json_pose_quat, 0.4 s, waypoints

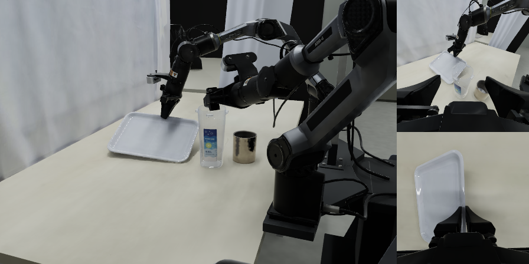R 474 -78 97, 33 9 -94, 14 -99 -5, 8. L 200 107 213, 68 -65 -35, -69 -72 0, 100. Camera -68 944 425, 36 -87 -32, -93 -38 -1
{"right": {"position": [0.474, -0.078, 0.097], "rotation": [0.036, -0.982, -0.066, -0.172], "gripper": 0.008}, "left": {"position": [0.200, 0.107, 0.213], "rotation": [0.213, 0.762, -0.306, 0.529], "gripper": 0.100}}

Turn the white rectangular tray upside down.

{"right": {"position": [0.511, -0.066, 0.164], "rotation": [0.060, -0.934, -0.215, -0.280], "gripper": 0.000}}
